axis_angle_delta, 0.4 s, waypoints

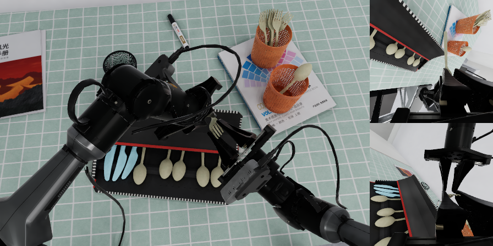R 276 -109 226, 78 62 3, 46 -62 63, 22. L 305 -87 236, 15 -53 -84, 40 -74 54, 18. Camera 66 -28 785, 38 -3 -92, -11 -99 -1

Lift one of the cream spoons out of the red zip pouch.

right position: 7.0 -8.6 5.7; rotation: 0.11 0.56 -0.82 24.8; gripper: 0.0
left position: -2.8 3.3 -7.8; rotation: 0.86 -0.47 -0.19 25.9; gripper: 1.9
